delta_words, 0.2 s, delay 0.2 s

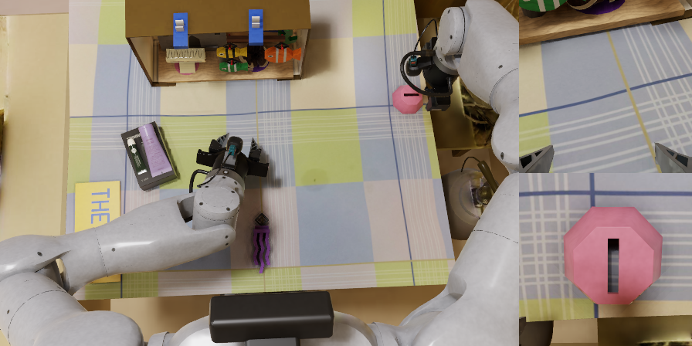R 355 1046 416, 0 100 0, -1 0 100, 81. L -42 1062 304, 13 65 75, 98 3 -19, 49. Camera 1116, 0 98 22, 100 0 0

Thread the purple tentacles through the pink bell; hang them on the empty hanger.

R right 0 open 1 L right 11 up 6 near 50 tipnear 10 cw 1 tipleft 2 close 1
